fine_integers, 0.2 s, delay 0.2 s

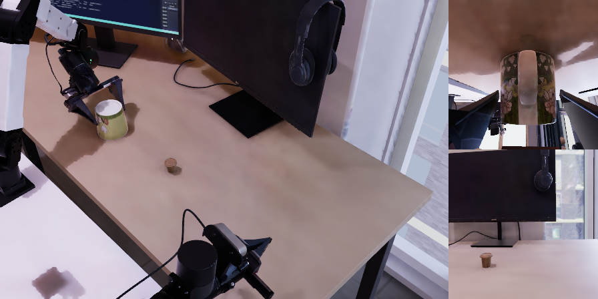R 300 6 52, -1 -76 -65, 100 -1 1, 86. Camera -254 -951 862, 54 52 -66, 69 -72 -1
29992,602,5236,17253,16965,-7835,8590

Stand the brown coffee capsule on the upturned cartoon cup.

29803,162,5955,17245,17096,-7921,8655
